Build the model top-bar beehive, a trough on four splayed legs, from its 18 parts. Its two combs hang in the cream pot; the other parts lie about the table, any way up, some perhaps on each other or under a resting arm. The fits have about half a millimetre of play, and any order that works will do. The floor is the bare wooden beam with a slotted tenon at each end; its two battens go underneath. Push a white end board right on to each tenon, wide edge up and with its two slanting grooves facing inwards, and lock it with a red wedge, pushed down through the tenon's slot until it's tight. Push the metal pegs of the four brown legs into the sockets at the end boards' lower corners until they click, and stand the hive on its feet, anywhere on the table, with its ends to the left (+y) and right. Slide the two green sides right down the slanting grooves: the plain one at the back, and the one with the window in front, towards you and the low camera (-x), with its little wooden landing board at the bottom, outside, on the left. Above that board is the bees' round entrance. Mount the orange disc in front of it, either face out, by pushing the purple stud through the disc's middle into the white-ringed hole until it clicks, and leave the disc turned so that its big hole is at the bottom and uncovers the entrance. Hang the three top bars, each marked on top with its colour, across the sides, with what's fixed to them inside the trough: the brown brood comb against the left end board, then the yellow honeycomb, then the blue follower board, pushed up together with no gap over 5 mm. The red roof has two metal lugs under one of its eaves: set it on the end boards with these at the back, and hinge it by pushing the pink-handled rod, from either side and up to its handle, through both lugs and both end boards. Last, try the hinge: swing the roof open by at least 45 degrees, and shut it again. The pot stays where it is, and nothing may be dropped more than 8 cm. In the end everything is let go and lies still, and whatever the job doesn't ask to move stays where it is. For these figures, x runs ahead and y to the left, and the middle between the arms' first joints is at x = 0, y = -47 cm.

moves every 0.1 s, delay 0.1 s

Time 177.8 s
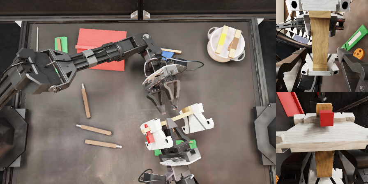C578 R516644261465498594537408512035 L522646268536503407461591488057

L503495480499502498500
L502495479499503499500
L502495479
L502495481
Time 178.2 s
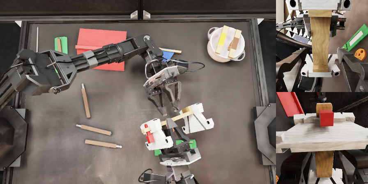C578 R516644261465498594537408512035 L523646266536503407461591488057

L502494482
L501494484
L501494486
L501495486
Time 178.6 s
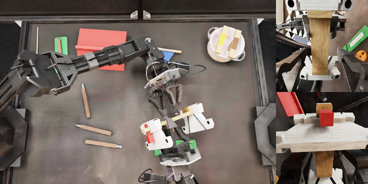C578 R516644261465498594537408512035 L523646265536503407461591488057

L501495486
L501495486
L500495486
L501495486
L501495486
L500495487
L500495487
L501494486
L501495487
L501495486
L501494486
L500495486
L500495486
L501494486
L501495487
L500495486
L501495486499502499460
L500495486499502499460
L500495487498501499460
L501494487499501499475
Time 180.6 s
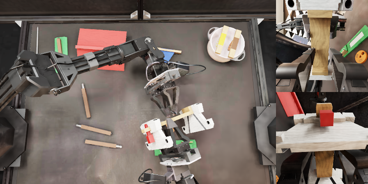C578 R516644261465498594537408512035 L523646265536503407461591488017

L500495486499502499490
L500495487
L500495486
L500495486
L500495486499502499500
L500494486499502498500
L500494486
L500495486499502499500
L500494486
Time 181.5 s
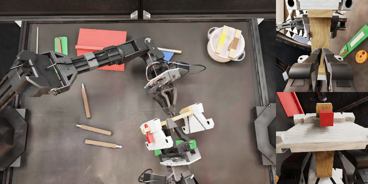C578 R516644261465498594537408512035 L523646265536503407461591488000

L500495486
L500495487
L500494486498502499500
L500495487
L500495487499502499540
L500496486499503499540
L500495486499503499540
L500495486499502499528
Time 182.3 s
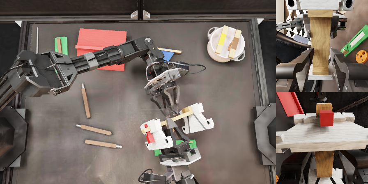C578 R516644261465498594537408512035 L523646265536503407461591488043

L500495487499502499515
L499496489499502499505
L500496490
L500495491
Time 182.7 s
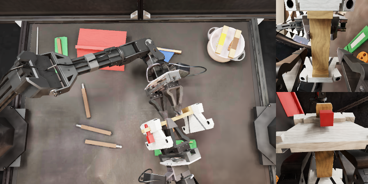C578 R516644261465498594537408512035 L523646263536503407461591488057

L500495491
L500497491
L500496491
L500495491
L500495491
L500495491
L500496490
L500495491
L500495491
L499496492
L500495491
L500496490
L500497491
L500495491
L499496491
L495496503
L491496515
R497498507500499503490 L488495527500501501500
R495498514501499505490 L487494537
R494498515501500505490 L488495540500497502500
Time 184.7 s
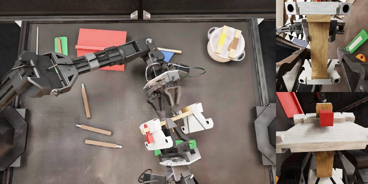C578 R514643262464497593540409512035 L520646266531503405459590489057

R496498516501500504490 L489492538501497503500
R497500513501500504490 L491491530501498504500
R497500511501500503490 L493491524501498503500
R498501509501499502490 L495488519501498501500
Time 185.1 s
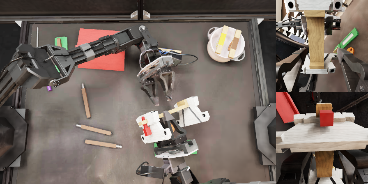C578 R513642267465494594545412511035 L517647276533505406453587488057

R500503507 L497488513
R500502506501500501490 L498487511501499499500
R499503506 L497488512501499500500
R499502507501500501490 L497486514501499500500
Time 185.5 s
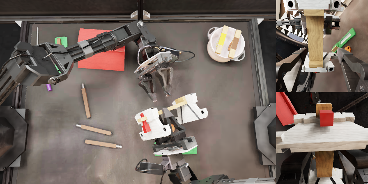C578 R512641268465493593547412511035 L516647277533506406451586488057

R499503507 L497487516501498500500
R499503507501500501490 L496487516502498500500
R500503505 L498489512
R500505502 L499487509
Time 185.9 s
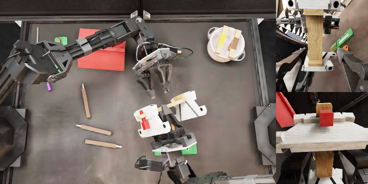C578 R511641270465492593549413511035 L515647280533508406448585489057

R501504501 L500486508
R501505501 L500487506
R500505501 L500487506
R500505501 L500488505
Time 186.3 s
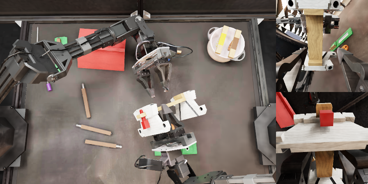C578 R511641270465492593549414511035 L515646281534509406448584489057

R501504501 L500490505
R501503501 L500490503
R501502500 L500491501
R501502501 L500494499
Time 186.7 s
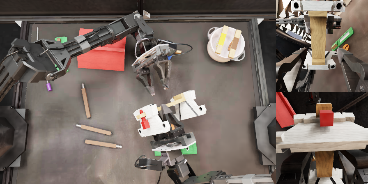C578 R511642270465492593549413511035 L515645282534508407449585489057

hold
hold
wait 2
L502502494
L504502489
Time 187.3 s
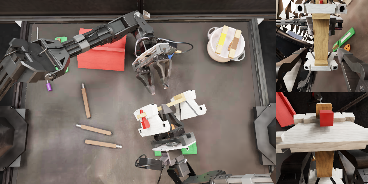C578 R511642271465492593548413511035 L515644282535509407449585489057

L506502486
L507501481
L507502480
L506501482
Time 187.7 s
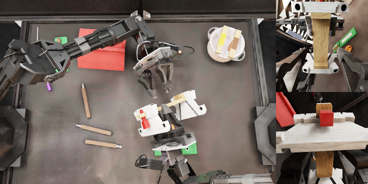C578 R511642271465492593548413511035 L516644278535509407449585489057

L505501486
L504502488
L503502489
L504502489
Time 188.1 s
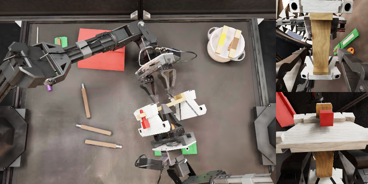C578 R511642271465492593548413511035 L518644275535509407449585489057

L503501491
L502501491
L502500491
L502501491
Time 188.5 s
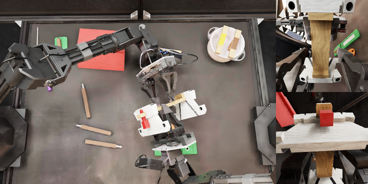C578 R511642271465492593548413511035 L518645273535509407449585489057

L503501492
L502502493
L501501495
L501501495
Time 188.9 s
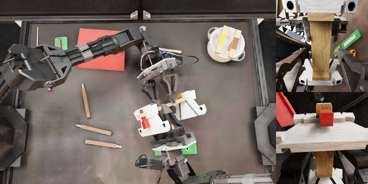C578 R511642271465492593548413511035 L519644272535509407449585489057

L501501496
L501502496
L501501497
L500501497
L500502499
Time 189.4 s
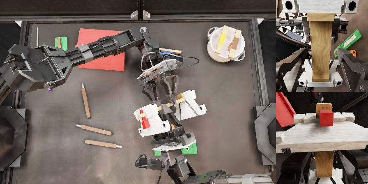C578 R511642271465492593548413511035 L519645271535509407449586489057

hold
hold
L500500500499500500460
L500500500499500500460
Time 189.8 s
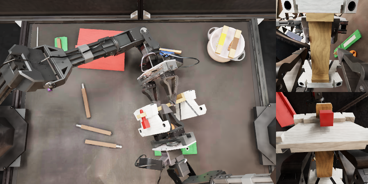C578 R511642271465492593549413511035 L519645271535508407450586489044

L500500500500500500460
L499502501501501500465
L499502500500501500465
L499502500500501500465
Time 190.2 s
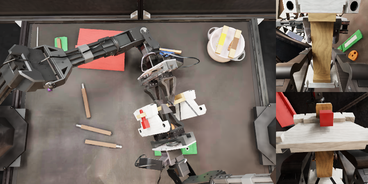C578 R511642271465492593549413511035 L519644271535508407450586489035

hold
hold
hold
L499503500
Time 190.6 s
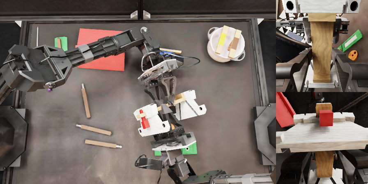C578 R511642271465492593548413510035 L519644271535508407450586489035

L499502501
L499502500
L500502500
L500502500
hold
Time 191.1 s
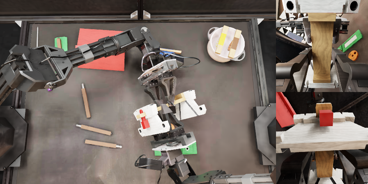C578 R511642271465492593548413511035 L519644271534508406450586489035

hold
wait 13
R500499500500500500518
R500499500500500500518
R500499500500500500515
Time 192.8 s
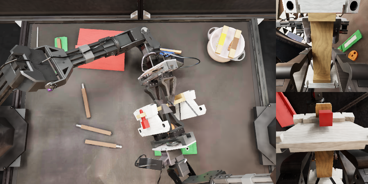C578 R512642271466492594549413510049 L519646271533509406449585490035

L501496501
L501495500
L501495500
L501496500
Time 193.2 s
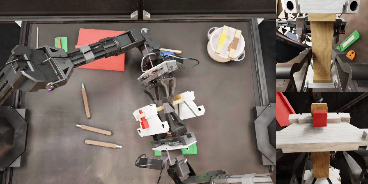C578 R512642271466492594548413510051 L519646271533508406449585489035

R502500493 L501496501
R503500487 L501497500
R504500488 L501497500
R504501487 L500497500
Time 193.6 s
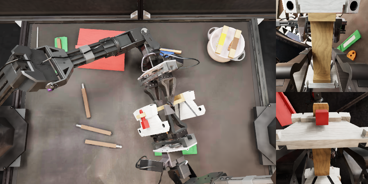C578 R512642268465492593548413511051 L519645271534508406449586489035

R504501489 L500498501
R504501489 L500497500
R503502489 L500498500
R503501489 L500498501
